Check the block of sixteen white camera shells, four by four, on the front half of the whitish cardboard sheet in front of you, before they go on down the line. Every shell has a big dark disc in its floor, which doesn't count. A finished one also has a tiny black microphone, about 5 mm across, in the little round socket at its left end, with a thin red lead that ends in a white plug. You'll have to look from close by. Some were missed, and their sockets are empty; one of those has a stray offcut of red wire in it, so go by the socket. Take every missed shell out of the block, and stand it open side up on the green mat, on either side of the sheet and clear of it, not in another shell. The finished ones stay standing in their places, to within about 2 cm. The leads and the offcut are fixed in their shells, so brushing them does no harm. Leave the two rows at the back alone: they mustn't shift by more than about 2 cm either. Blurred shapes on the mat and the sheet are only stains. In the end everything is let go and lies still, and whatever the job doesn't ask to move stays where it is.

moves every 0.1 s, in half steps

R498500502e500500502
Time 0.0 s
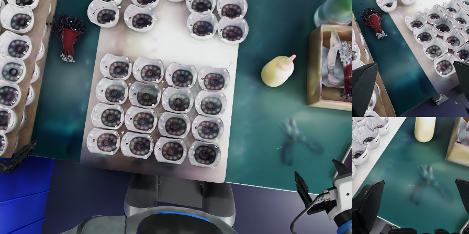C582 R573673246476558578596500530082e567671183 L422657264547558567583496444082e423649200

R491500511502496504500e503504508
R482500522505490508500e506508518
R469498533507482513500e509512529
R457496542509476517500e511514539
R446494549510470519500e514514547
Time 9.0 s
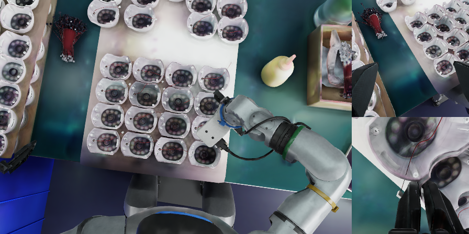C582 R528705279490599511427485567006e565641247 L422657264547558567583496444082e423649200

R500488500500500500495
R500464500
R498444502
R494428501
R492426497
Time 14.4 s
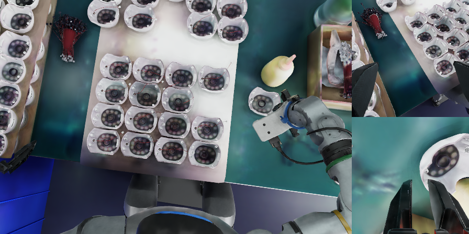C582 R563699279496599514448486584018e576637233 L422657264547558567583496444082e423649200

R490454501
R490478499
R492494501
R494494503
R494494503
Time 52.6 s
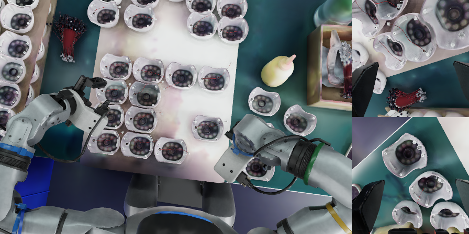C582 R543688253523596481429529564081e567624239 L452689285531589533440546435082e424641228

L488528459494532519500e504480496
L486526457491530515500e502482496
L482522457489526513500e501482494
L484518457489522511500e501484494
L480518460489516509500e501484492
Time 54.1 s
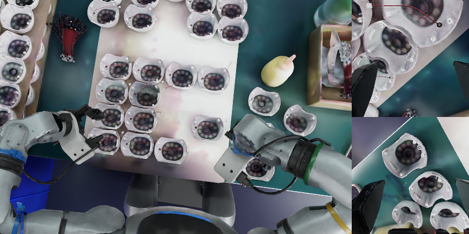C582 R543688253523596481429529564081e567624239 L447697270526596513418529452082e424636226

L498498502
hold
hold
hold
hold
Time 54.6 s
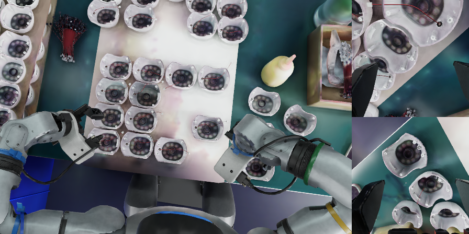C582 R543688253523596481429529564081e567624239 L447697270526596513418529451082e424636226

L498502502500500502460
L496506502500502502460
L498510502500504502460
L500514502498502500468
L506518503498502498481
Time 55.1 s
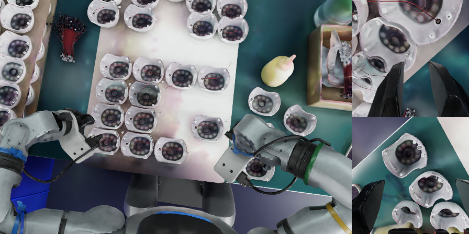C582 R543688253523596481429529564081e567624239 L446698270525596514417529452023e424637227

L506522503498500500492
L506526501
L506526501
L508526501
L508526501
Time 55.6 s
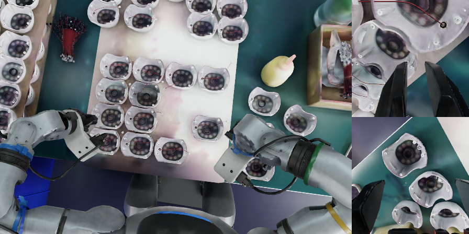C582 R543688253523596481429529564081e567624239 L448703271525596513417528452019e424640228

L508524501
L506520501
L506514501500502498492
L504512500500500498492
L504508498500500498491
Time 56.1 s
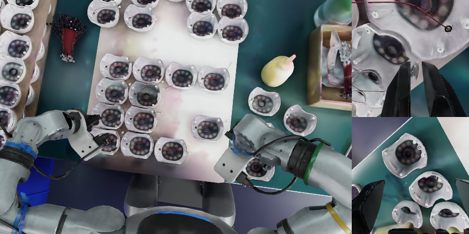C582 R543688253523596481429529564081e567624239 L448706272525596513417528452010e424642229

L504506498500500500495
L504504498500502500492
L504502498498502500494
L504496498498500498495
L504490498
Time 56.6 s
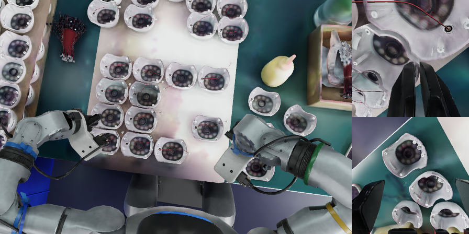C582 R543688253523596481429529564081e567624239 L448706272525596513417528452006e424642229

L504468498
L504446500
L506416501
L510400501
L510428499
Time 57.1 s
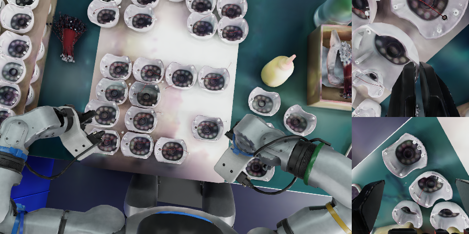C582 R543688253523596481429529564081e567624239 L448693272524596513417527452005e424637227

L510466499
L504492500
L502494502
L502494502
L502494502
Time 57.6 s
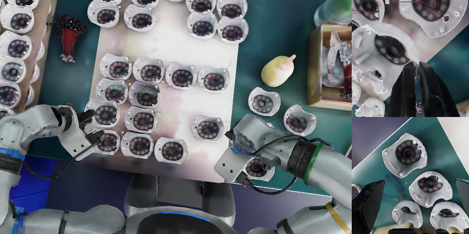C582 R543688253523596481429529564081e567624239 L449690271525596512417528452005e424636226

L500496502
hold
hold
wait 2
L497502506502494500496e500502500
L482506526504476500496e498506504
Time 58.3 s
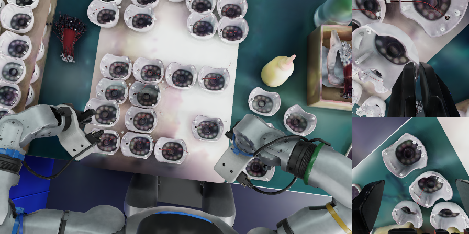C582 R543688253523596481429529564081e567624239 L448690272525596514418529451005e424636227

L460512550504452498496e499514510
L435522566504428496496e497522516
L415528567500412498496e498526518
L403532558498406500496e500526518
L403534542496412500496e502524518
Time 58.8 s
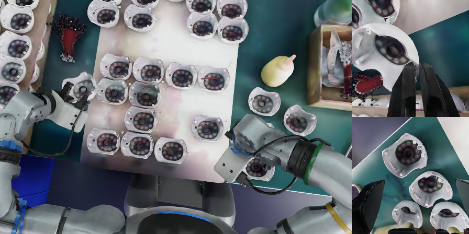C582 R543688253523596481429529564081e567624239 L434694285516595526455531416005e424640229

L414530525496426500496e501518514
L439522511496450502496e501512510
L468514503496474502496e501506506
L488506499498490500496
L498504500
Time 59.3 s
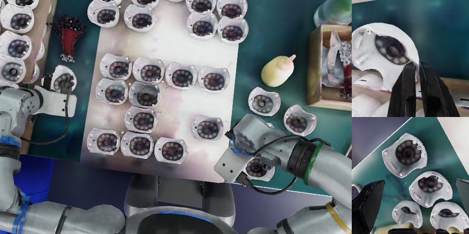C582 R543688253523596481429529564081e567624239 L425698288508596528481529406005e424642231

hold
hold
hold
L500510500
L500518502498500502496
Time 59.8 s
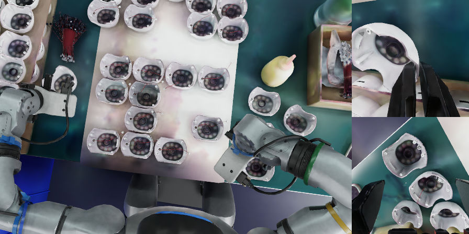C582 R543688253523596481429529564081e567624239 L425699288508596527481528406005e424643231

L500528500
L498532500
L496532498
L496532500
L494528499
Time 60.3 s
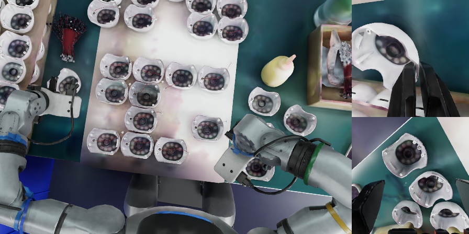C582 R543688253523596481429529564081e567624239 L426705288508596527481528406005e424645233

L496524498
L496518498
L498516498
L498514496
L499512494
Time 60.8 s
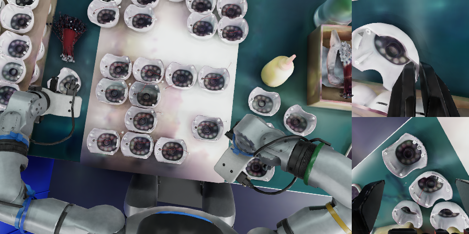C582 R543688253523596481429529564081e567624239 L425707289508596529482529406005e425647233

L499512492496502502514
L499510490496502502514
L501504492496502500511
L500492496
L497478492
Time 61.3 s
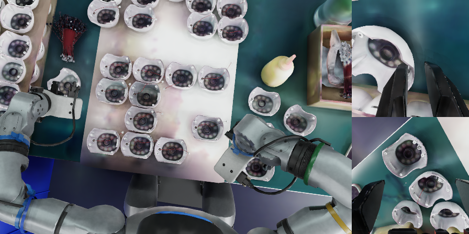C582 R543688253523596481429529564081e567624239 L425708288507596526481527406018e425647233

L495464490
L499442494
L502430500
L506416503504500498540
L506412503502500498540
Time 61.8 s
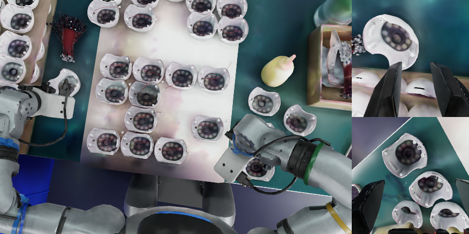C582 R543688253523596481429529564081e567624239 L424695286506596526481527405040e424641230

L504432502502500500540
L504456502502502498532
L502478500502500500520
L502486504502500500508
L500490504
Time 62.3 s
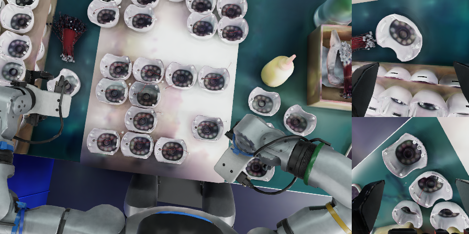C582 R543688253523596481429529564081e567624239 L425689286507596526481526406081e424638229

L500492504
L500494504
L500494504
L498494502
L498496502
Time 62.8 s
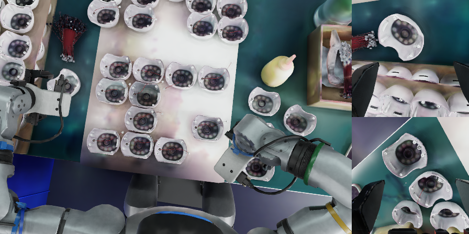C582 R543688253523596481429529564081e567624239 L425688286507596526481527406081e424638229

hold
hold
hold
hold
hold
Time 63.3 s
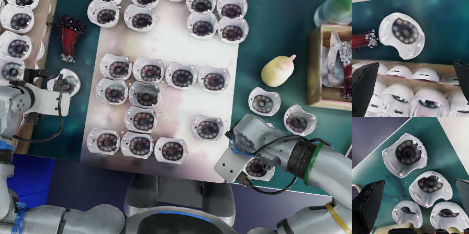C582 R543688253523596481429529564081e567624239 L424688287506596527481527406081e424638229

hold
hold
hold
hold
hold
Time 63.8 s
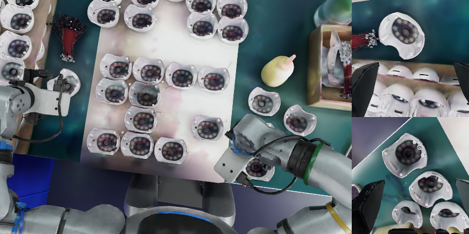C582 R543688253523596481429529564081e567624239 L424688287506596527481527406081e424638229

hold
hold
hold
hold
hold
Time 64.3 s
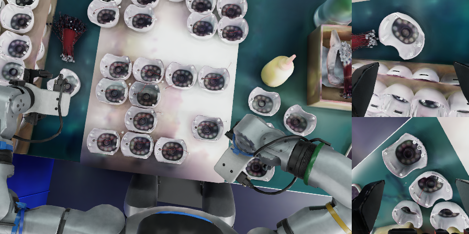C582 R543688253523596481429529564081e567624239 L424688286506596527481527406081e424638229

done
